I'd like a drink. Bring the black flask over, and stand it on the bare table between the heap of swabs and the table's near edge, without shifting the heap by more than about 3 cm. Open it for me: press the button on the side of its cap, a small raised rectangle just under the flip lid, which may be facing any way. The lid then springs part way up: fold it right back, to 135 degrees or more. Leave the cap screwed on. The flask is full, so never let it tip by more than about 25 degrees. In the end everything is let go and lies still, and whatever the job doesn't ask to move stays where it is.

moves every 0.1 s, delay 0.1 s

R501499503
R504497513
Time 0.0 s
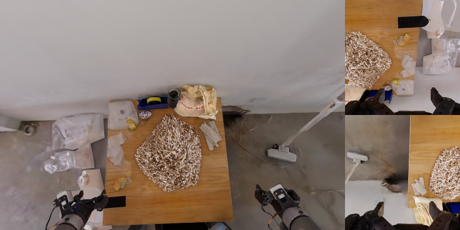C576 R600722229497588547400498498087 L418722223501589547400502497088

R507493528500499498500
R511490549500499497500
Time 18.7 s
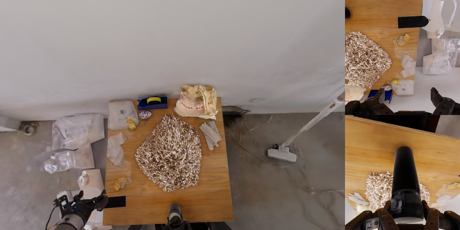C576 R503772188486571569402500479061 L418722223501589547400502497088

R500505501
R500505501
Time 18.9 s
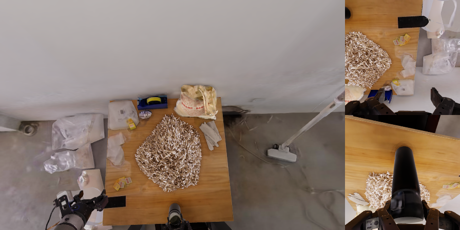C576 R503772188486571569402500479061 L418722223501589547400502497088

R500505501
R500504501
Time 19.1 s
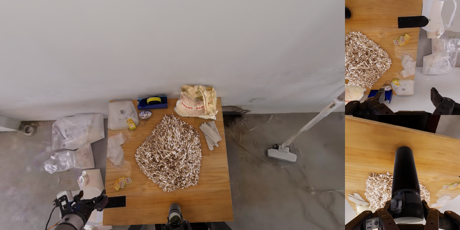C576 R503773188485571569402500479061 L418722223501589547400502497088

R500503500
R500503500
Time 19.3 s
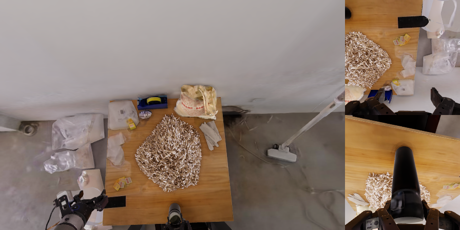C576 R503773188486571569402500479061 L418722223501589547400502497088

R500504500
R500504500
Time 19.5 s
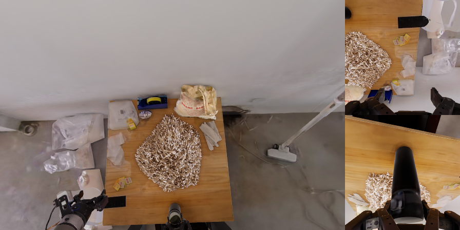C576 R503774188486571569402500479061 L418722223501589547400502497088

R500504500
R499504500
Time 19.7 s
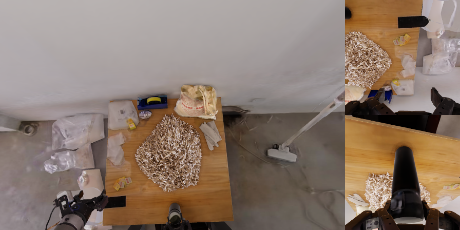C576 R503774188486571569402500479061 L418722223501589547400502497088

R499503500
R499503500
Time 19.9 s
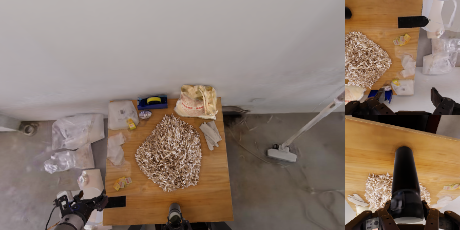C576 R503774188486571569402500479061 L418722223501589547400502497088

R500504500
R500503500
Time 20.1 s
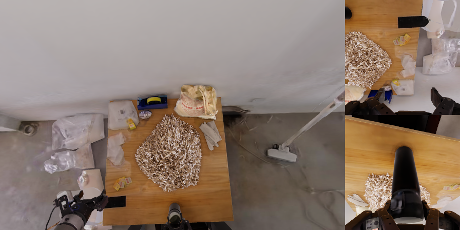C576 R503775188486571569402500479061 L418722223501589547400502497088

R500502500
hold
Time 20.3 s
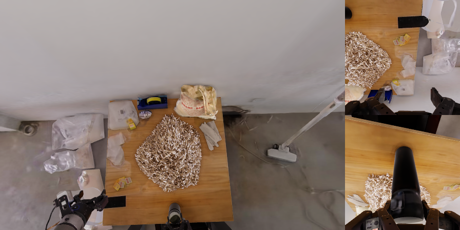C576 R503775188485571569402500479061 L418722223501589547400502497088

R500500500
hold
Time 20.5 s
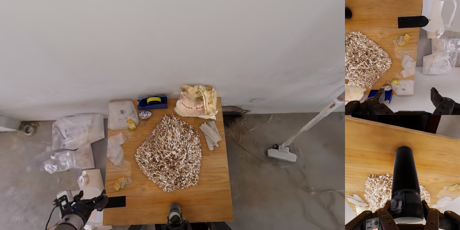C576 R503775188485571569402500479061 L418722223501589547400502497088

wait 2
R500500500500500500526
R500500500500500500526
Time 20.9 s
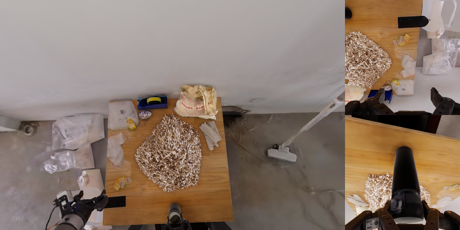C576 R503775188485571569402500479061 L418722223501589547400502497088

R500500500498503500526
R500501500496506500526
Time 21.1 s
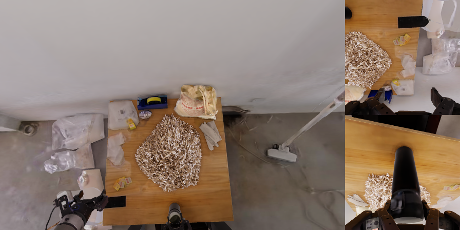C576 R503775188486571569402500479063 L418722223501589547400502497088

R500501500491512499522
R501501500487517499507
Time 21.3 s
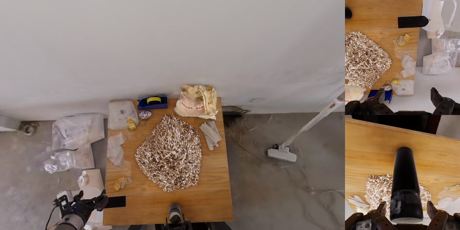C576 R503775188487572568402500481083 L418722223501589547400502497088

R501502499484521499500
R501503499481524500500
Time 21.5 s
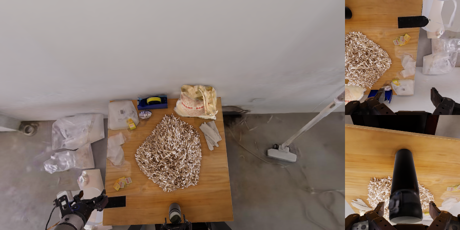C576 R503775188492575565401500487087 L418722223501589547400502497088

R501503499480526501500
R501503499479527502500
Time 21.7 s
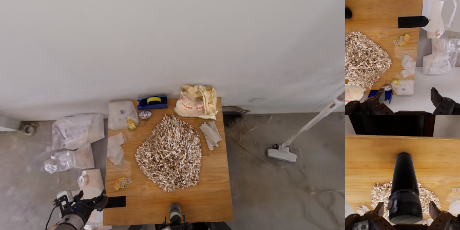C576 R503776187498580560400500497087 L418722223501589547400502497088

R501502498479528503500
R501502498479528504500
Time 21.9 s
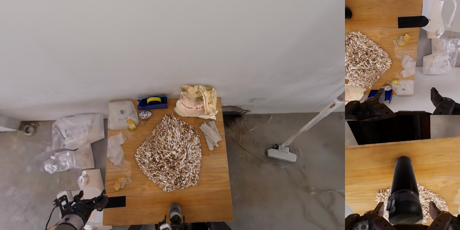C576 R503776187504585552400500508087 L418722223501589547400502497088

R501502498479528506500
R501502498480528507500
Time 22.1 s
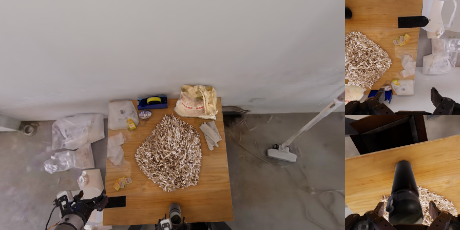C576 R503777187509589544402500520087 L418722223501589547400502497088

R501502498480528508500
R500502499481528509500
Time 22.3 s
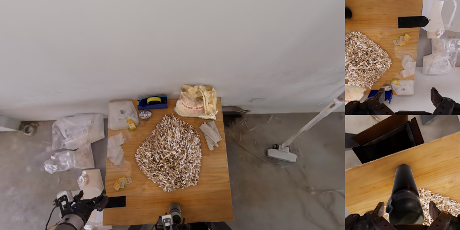C576 R503777187511593535405500531087 L418722223501589547400502497088

R500502499481528510500
R499502499482528511500
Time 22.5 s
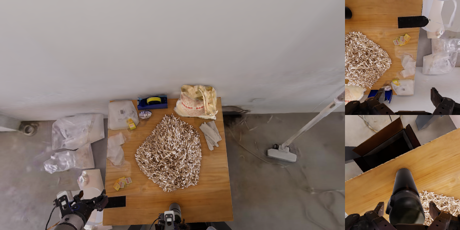C576 R504777187511596526409499542087 L418722223501589547400502497088

R499502499483527512500
R498502499484526512500
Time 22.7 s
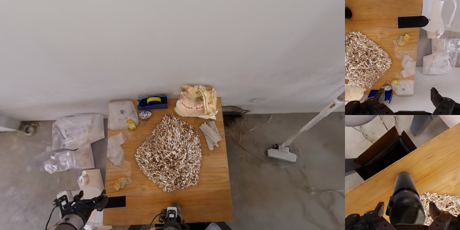C576 R504777186510598517415500552087 L418722223501589547400502497088

R498502499486523511500
R498501500489520510500
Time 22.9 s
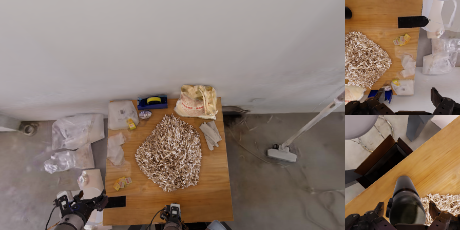C576 R504778186507599509421500561087 L418722223501589547400502497088

R499500500492514508492
R499499501495509505492
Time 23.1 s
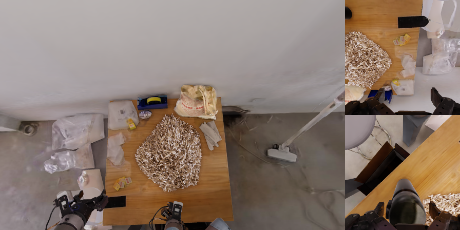C576 R503778186503600503427500568087 L418722223501589547400502497088

R500499500497505503485
R500500500499503501485
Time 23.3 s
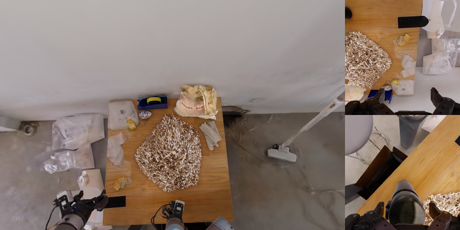C576 R503778186501600501429500571087 L418722223501589547400502497088

R500500500500501501486
R500499500500501500487
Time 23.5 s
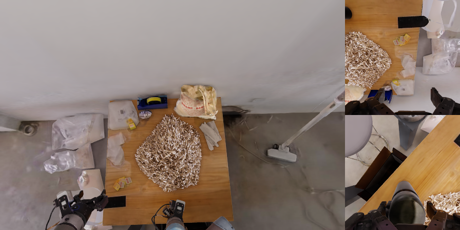C576 R503778186500600500431500572076 L418722223501589547400502497088

R500499500500500500487
R500499500500500500488
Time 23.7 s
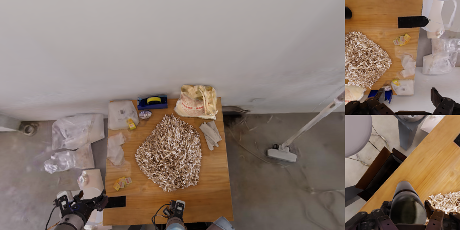C576 R503778186500600500431500572069 L418722223501589547400502497088

R500499500500500500487
R499498501500500500488
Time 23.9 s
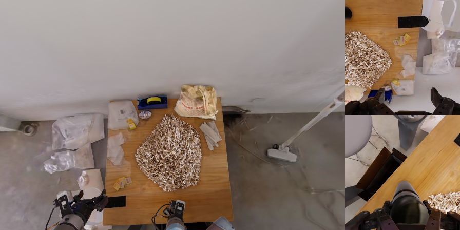C576 R503778186500600500431500572065 L418722223501589547400502497088

R499498501500500500523
R499498501500500500524
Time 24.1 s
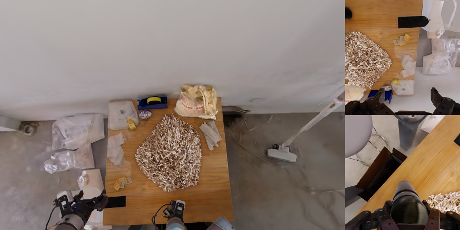C576 R503778186500600500431500572064 L418722223501589547400502497088

R499496502500500501524
R498495502500500501524
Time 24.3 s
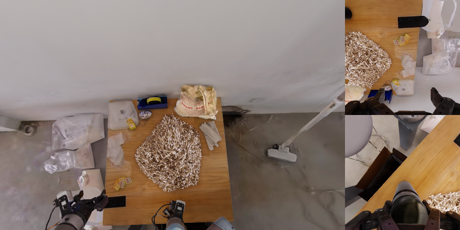C576 R503777186500600500431500572068 L418722223501589547400502497088

R497487503500500500514
R496479504
